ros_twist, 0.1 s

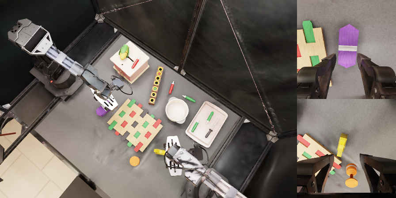R 10 -216 159, -1 9 -100, -74 -67 -5, 45. L 19 180 72, -10 4 -99, 11 99 3, 39. Camera -63 -174 1107, 22 18 -96, 61 -79 -1

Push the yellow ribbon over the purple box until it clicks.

right_twist: {linear: {x: 0.000, y: -0.038, z: -0.009}, angular: {x: -0.47, y: -0.97, z: 1.07}}
right_gripper: {position: 0.054}
left_twist: {linear: {x: 0.067, y: 0.001, z: -0.044}, angular: {x: -0.07, y: 0.36, z: -0.08}}
left_gripper: {position: 0.063}
